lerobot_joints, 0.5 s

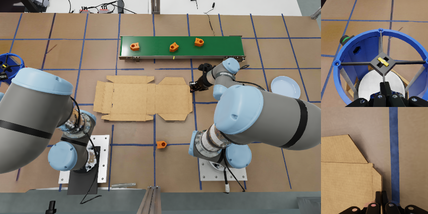R joints 74 -86 140 -139 -67 -15, 389 -240 25, 1 37 -93, -2 -93 -37, 6. L joints -15 -77 -130 -39 56 61, 385 719 249, 63 15 -76, 15 -99 -8, 3. Camera -30 -29 987, 31 -1 -95, -1 -100 1
{"right_j1.pos": 73.5, "right_j2.pos": -85.6, "right_j3.pos": 140.1, "right_j4.pos": -138.8, "right_j5.pos": -66.9, "right_j6.pos": -15.2, "right_grip.pos": 6, "left_j1.pos": -15.2, "left_j2.pos": -76.7, "left_j3.pos": -130.4, "left_j4.pos": -39.4, "left_j5.pos": 56.0, "left_j6.pos": 61.2, "left_grip.pos": 4}

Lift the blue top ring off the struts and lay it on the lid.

{"right_j1.pos": 72.9, "right_j2.pos": -83.2, "right_j3.pos": 136.7, "right_j4.pos": -136.3, "right_j5.pos": -67.3, "right_j6.pos": -19.2, "right_grip.pos": 0, "left_j1.pos": -11.2, "left_j2.pos": -76.9, "left_j3.pos": -131.2, "left_j4.pos": -41.9, "left_j5.pos": 50.7, "left_j6.pos": 64.1, "left_grip.pos": 0}
